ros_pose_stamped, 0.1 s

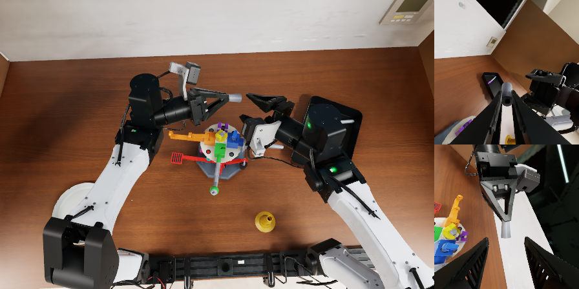R 345 -57 326, 68 71 -20, 49 -22 84, 57. L 377 1 320, 29 -95 -11, -70 -29 65, 16. Camera 30 31 903, 37 -2 -93, -5 -100 0
right_pose: {position: {x: 0.3454, y: -0.0573, z: 0.3262}, orientation: {x: 0.466, y: 0.618, z: 0.629, w: 0.072}}
right_gripper: {position: 0.0565}
left_pose: {position: {x: 0.3772, y: 0.0007, z: 0.3199}, orientation: {x: 0.717, y: -0.207, z: 0.365, w: 0.556}}
left_gripper: {position: 0.0159}

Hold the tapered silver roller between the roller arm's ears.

right_pose: {position: {x: 0.3450, y: -0.0580, z: 0.3251}, orientation: {x: 0.465, y: 0.619, z: 0.629, w: 0.072}}
right_gripper: {position: 0.0563}
left_pose: {position: {x: 0.3806, y: 0.0036, z: 0.3196}, orientation: {x: 0.716, y: -0.210, z: 0.363, w: 0.559}}
left_gripper: {position: 0.0000}
